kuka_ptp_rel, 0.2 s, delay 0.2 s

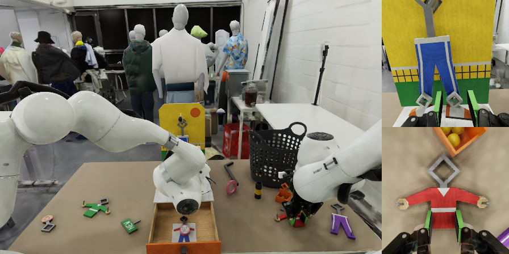R joints 21 -26 -18 -168 -17 150 11, 356 -370 15, 15 2 -99, 15 -99 0, 38. L joints -7 28 -41 -121 135 104 -140, 609 10 141, 100 3 1, 3 -100 0, 37. Camera -309 -14 611, 94 1 -34, 1 -100 -2

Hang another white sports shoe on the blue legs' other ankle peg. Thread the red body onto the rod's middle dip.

R: GRIP(0.0)
L: PTP_REL {A1 -0.35, A2 -3.30, A3 -1.01, A4 -4.05, A5 -2.24, A6 -0.81, A7 1.82}
L: GRIP(36.6)
